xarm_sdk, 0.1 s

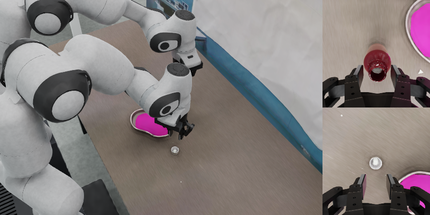R 476 -121 119, 1 0 -100, -56 83 0, 32. L 619 79 142, 0 0 -100, -100 7 0, 42. Camera 91 -727 1105, 31 57 -76, 88 -48 -1
right.set_servo_cartesian([476.2, -120.7, 118.6, -180.0, 0.4, -145.7])
right.set_gripper_position(317)
left.set_servo_cartesian([618.7, 79.2, 141.9, 180.0, -0.1, -94.2])
left.set_gripper_position(420)

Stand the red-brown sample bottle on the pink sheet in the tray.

right.set_servo_cartesian([475.8, -120.8, 118.5, -180.0, 0.3, -145.6])
left.set_servo_cartesian([619.0, 79.2, 141.7, 179.9, 0.0, -94.2])
left.set_gripper_position(382)
